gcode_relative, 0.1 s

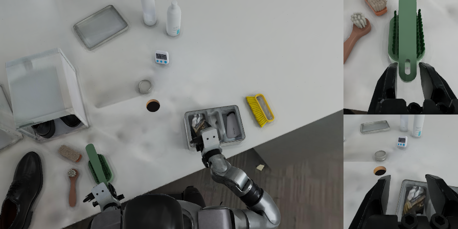R 290 -129 217, 90 27 -36, 28 -96 0, 44. L 119 208 73, 68 33 -66, 43 -90 -1, 26. Camera 34 -37 1066, 33 0 -94, -4 -100 -1

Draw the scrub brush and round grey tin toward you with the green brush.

T2 G91 G1 X-4.4 Y-2.3 Z0.1 A0.0 B0.4 C0.0 S0.0
